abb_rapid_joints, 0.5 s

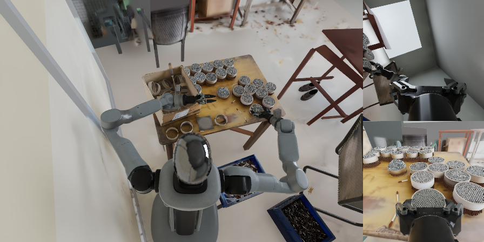R joints -50 22 21 74 51 -20 -36, 593 -512 33, 78 30 -55, 35 -94 0, 88. L joints 147 56 -106 -89 -150 27 39, 471 -162 333, -7 -98 20, -34 21 92, 101. Camera -187 43 1271, 48 -1 -88, 0 -100 1
T_ROB_R: MoveAbsJ [-50.3,22.2,20.7,74.2,51.1,-20.5,-35.7], vmax, fine, tool0;
T_ROB_R: g_MoveTo 87.7;
T_ROB_L: MoveAbsJ [146.9,55.7,-105.6,-89.4,-149.6,26.8,39.3], vmax, fine, tool0;
T_ROB_L: g_MoveTo 100.7;

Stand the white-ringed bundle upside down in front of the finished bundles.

T_ROB_R: MoveAbsJ [-50.8,22.3,21.0,74.1,51.1,-19.7,-35.7], vmax, fine, tool0;
T_ROB_R: g_MoveTo 101.0;
T_ROB_L: g_MoveTo 100.5;
